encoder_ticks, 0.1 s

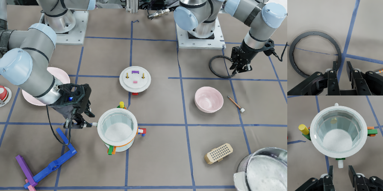R joints 89 -70 104 -129 -66 -81, 588 -136 127, 7 41 -91, 98 -17 -1, 34. L joints -47 -78 -147 -44 89 -59, 302 473 62, 0 -1 -100, 97 22 0, 23. Camera 876 14 801, -50 5 -86, 1 100 5
3065,1249,3236,580,1299,1132,34,1516,1160,378,1545,3065,1373,23

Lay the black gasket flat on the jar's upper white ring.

3065,1249,3236,580,1299,1132,34,1513,1123,359,1602,3068,1374,23
